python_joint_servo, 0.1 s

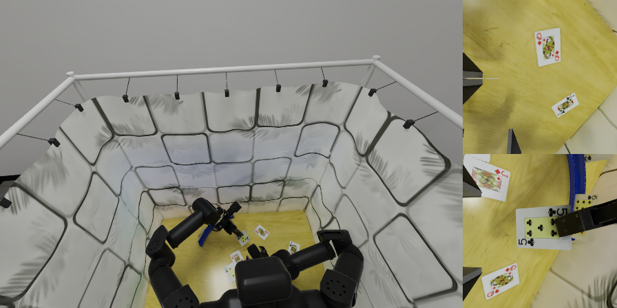R joints -64 -45 112 -136 -84 11 -80, 300 -46 133, 69 18 -70, 44 -87 21, 75. L joints -68 36 -72 -95 74 70 -25, 398 23 167, -20 -58 -79, -81 -36 47, 2. Camera -64 75 1297, 70 -4 -72, -9 -100 -3
right.servo_j([-1.117, -0.780, 1.960, -2.382, -1.460, 0.189, -1.389])
right.gripper.move(0.075)
left.servo_j([-1.185, 0.628, -1.258, -1.650, 1.291, 1.217, -0.432])
left.gripper.move(0.002)

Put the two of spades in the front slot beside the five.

right.servo_j([-1.101, -0.708, 1.921, -2.343, -1.584, 0.193, -1.415])
left.servo_j([-1.198, 0.667, -1.246, -1.666, 1.296, 1.258, -0.354])
left.gripper.move(0.000)
